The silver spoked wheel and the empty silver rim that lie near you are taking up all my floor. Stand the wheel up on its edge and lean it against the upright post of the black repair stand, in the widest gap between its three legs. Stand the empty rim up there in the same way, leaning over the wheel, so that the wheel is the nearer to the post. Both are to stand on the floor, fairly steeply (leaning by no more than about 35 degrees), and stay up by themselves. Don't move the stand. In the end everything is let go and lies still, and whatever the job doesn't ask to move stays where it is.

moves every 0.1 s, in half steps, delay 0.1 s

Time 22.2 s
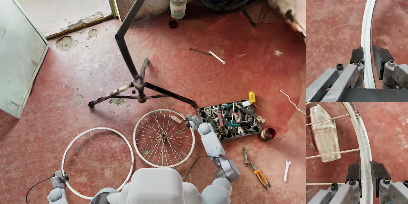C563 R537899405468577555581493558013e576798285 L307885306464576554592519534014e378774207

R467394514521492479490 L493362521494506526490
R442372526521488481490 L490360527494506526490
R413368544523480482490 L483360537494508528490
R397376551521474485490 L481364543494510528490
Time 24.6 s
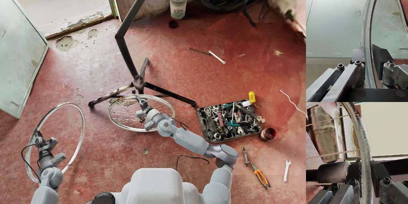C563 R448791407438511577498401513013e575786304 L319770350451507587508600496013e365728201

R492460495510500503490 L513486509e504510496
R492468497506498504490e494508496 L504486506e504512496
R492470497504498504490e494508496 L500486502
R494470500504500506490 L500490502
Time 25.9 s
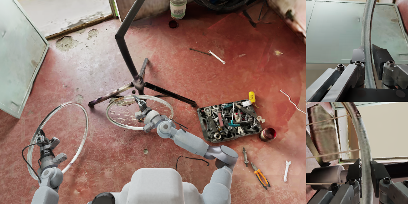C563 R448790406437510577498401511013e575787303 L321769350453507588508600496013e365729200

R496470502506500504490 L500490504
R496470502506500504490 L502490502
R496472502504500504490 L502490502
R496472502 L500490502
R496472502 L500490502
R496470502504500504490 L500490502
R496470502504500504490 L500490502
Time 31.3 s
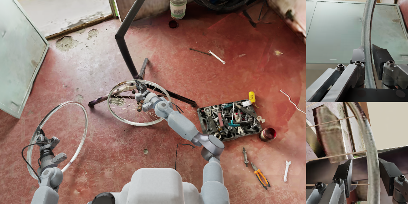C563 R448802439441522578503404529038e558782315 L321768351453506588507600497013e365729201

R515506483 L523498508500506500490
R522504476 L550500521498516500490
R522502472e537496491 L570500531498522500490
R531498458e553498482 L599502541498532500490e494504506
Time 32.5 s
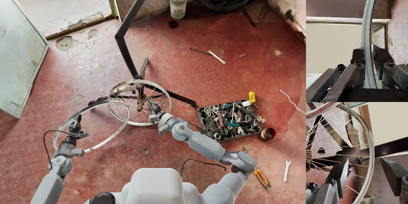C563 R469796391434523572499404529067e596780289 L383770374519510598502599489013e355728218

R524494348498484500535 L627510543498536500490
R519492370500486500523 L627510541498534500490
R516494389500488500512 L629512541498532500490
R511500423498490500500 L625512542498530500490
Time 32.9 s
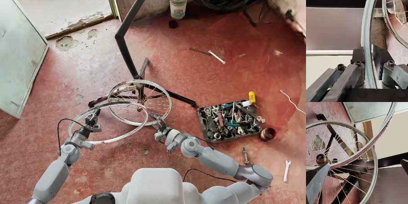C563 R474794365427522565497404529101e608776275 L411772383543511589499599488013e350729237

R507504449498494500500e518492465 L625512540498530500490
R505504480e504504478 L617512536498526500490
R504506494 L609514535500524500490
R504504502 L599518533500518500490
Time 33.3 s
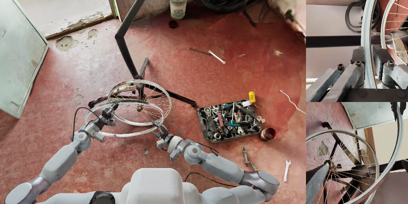C563 R474793359425522563496404529101e611774269 L437774390561512578496599488013e349727259

R502506500 L588524532498512500490
R502506500 L563528536494506500490
R504506502 L541528545492502501490
R504506502 L514524559490498501490
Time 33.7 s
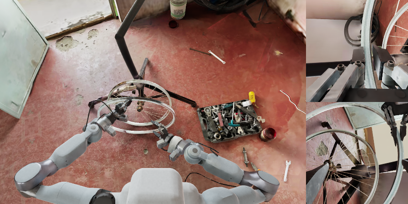C563 R474793359425522563496404529101e611774269 L452778397566514574496599486013e352727277

R502506502 L501516568486498501490
R504506502 L495512571486498501490
R504506502 L495508573488498501490
R504506502 L495508573488500501490
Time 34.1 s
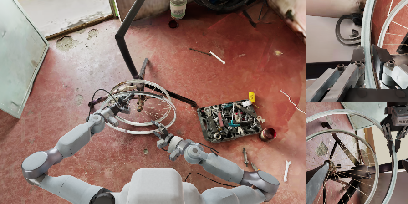C563 R474793359425522563496404529101e611774269 L453782408566520572496597477013e356726287

R504506502 L493512571486500503490
R504506502 L491514571486498503490
R502506500 L493512567488496501490
R502504500 L494512561490498501490
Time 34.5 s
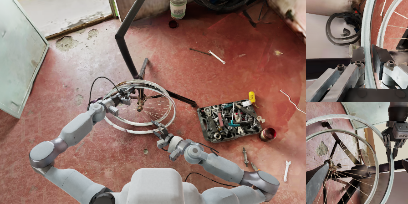C563 R474794359425522563496404529101e611774269 L453785423566529570495594466013e362725299

L494516553490498501490
L491518547490498501490
L493516541490498501490
L492514535492498501490
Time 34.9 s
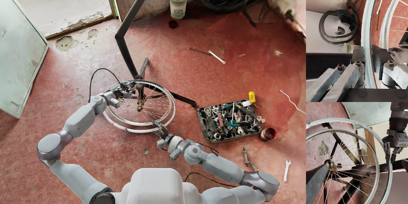C563 R474794359425522563496405529101e611774269 L453788432566534567494591460013e368726306

L494512530494498500490
L494510524
L495508518494500500490
L495506510
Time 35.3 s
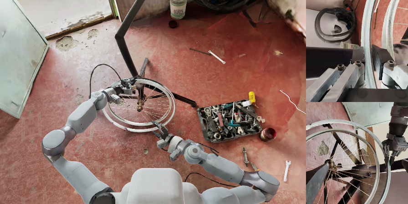C563 R474794359425523563496405529101e611774269 L453789436565536567494590457013e371726310

L496502506
L496500502
hold
L500504498
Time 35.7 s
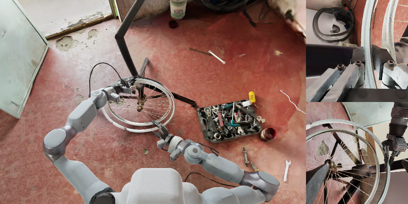C563 R474794359425523563496405529101e611774269 L453790437565537566494590456013e371726311

L500508496
L498506496
L498508496
L496510496
L496510498
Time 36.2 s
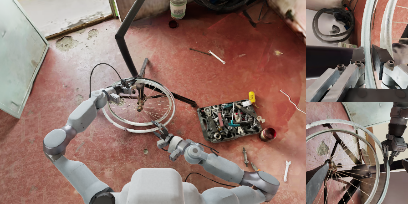C563 R474794359426523563496405529101e611774269 L453790437566536566494590457013e371727311

L496512496
L498516494
L498516494
L497518492
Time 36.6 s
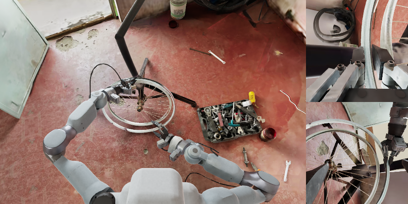C563 R474794359426523563496405529101e611774269 L453790437566536567494590457013e371727311

L497522492
L497522492e502494504
L497522492e504492504
L501522490
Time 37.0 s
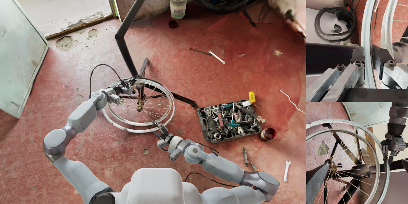C563 R474794359426523563496405529101e611774269 L453790437565535567495591458013e371726311

L499522490
L499522490
L499522490
L499522490
L499522490
L500500500500500500490
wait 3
L498502496500500500519
L496504494500500500519
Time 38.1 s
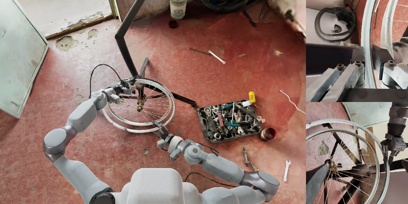C563 R474794359426523563496405529101e611774269 L453790437566534567495591458015e371726311

L494504494498500500516
L494504498498500500505
L490500495
L481498489
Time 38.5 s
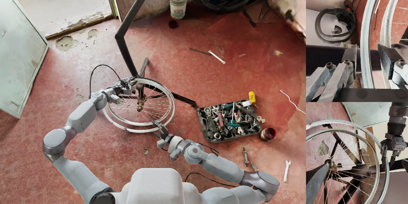C563 R474794359426523563496405529101e611774269 L453790436566534567495591458031e371725310

L475496482
L474496478
L472492474
L470488470
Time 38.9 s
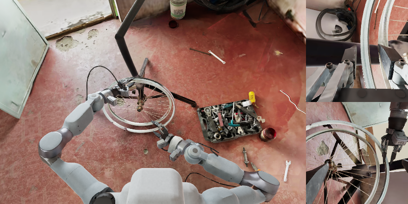C563 R474794359426523563496405529101e611774269 L448788432566534567496591458031e366724304

L455480455500498502540
L442474440500500502540
L435472436498500500540
L442472438498500500540
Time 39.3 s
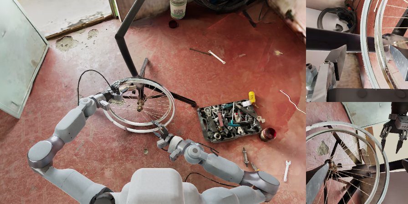C563 R474794359426523563496405529101e611774269 L439783423566534567495591458067e360723295

L459480455500500500528
L474488470500500500515
L491498485
L494502494
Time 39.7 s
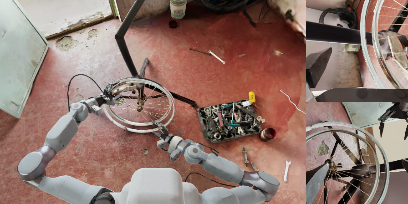C563 R474794359426523563496405529101e611774269 L431779415566534567496591459100e355722284

L498504498
L496504498
L496506500
L496506500
L496506500
L494506500
L494506500
L496506500
L496506498
L496506498
L496506500
L494506500
L494506500
L494506500
L494506500
L496504498
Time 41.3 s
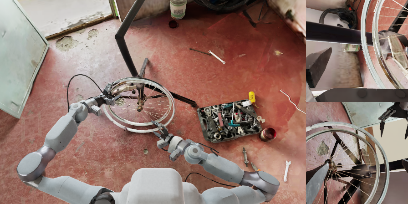C563 R474794359426523563496405529101e611774269 L431779415566534567495591458100e355722284

L498504498
hold
hold
hold
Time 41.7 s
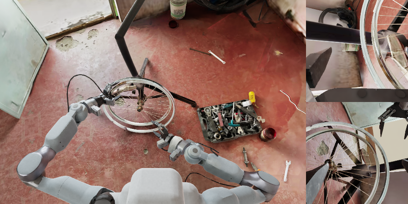C563 R474794359426523563496405529101e611774269 L431779415566534567495591458100e355722284

hold
hold
hold
hold
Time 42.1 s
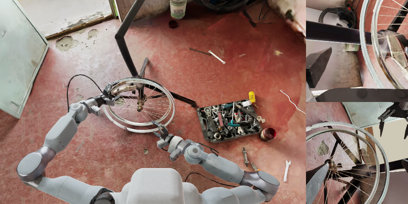C563 R474794359426523563496405529101e611774269 L431779415566534567495591458100e355722284

hold
hold
hold
hold
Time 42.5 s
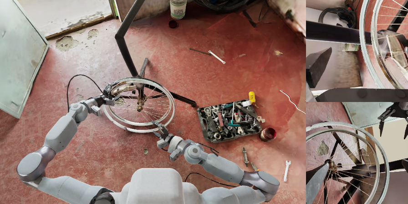C563 R474794359426523563496405529101e611774269 L431779414566535567495591458100e355722284

done
